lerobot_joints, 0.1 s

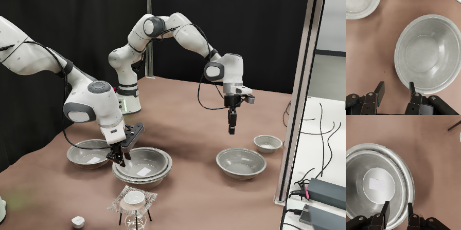R joints 33 -1 3 -142 25 150 21, 401 -198 162, 3 29 -96, -11 -95 -29, 32. L joints -9 40 -13 -87 -8 137 -31, 709 239 136, 12 -29 -95, 29 -90 31, 45. Camera 984 -1109 860, -35 83 -43, 92 39 0
{"right_j1.pos": 33.5, "right_j2.pos": -1.3, "right_j3.pos": 2.8, "right_j4.pos": -142.0, "right_j5.pos": 25.1, "right_j6.pos": 150.3, "right_j7.pos": 20.6, "right_grip.pos": 36, "left_j1.pos": -9.3, "left_j2.pos": 39.8, "left_j3.pos": -13.2, "left_j4.pos": -86.6, "left_j5.pos": -7.8, "left_j6.pos": 137.0, "left_j7.pos": -31.3, "left_grip.pos": 50}

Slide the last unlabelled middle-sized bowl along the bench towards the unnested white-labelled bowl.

{"right_j1.pos": 33.5, "right_j2.pos": -1.3, "right_j3.pos": 2.8, "right_j4.pos": -142.0, "right_j5.pos": 25.1, "right_j6.pos": 150.3, "right_j7.pos": 20.5, "right_grip.pos": 35, "left_j1.pos": -10.0, "left_j2.pos": 43.9, "left_j3.pos": -11.8, "left_j4.pos": -80.0, "left_j5.pos": -7.2, "left_j6.pos": 133.2, "left_j7.pos": -33.4, "left_grip.pos": 50}
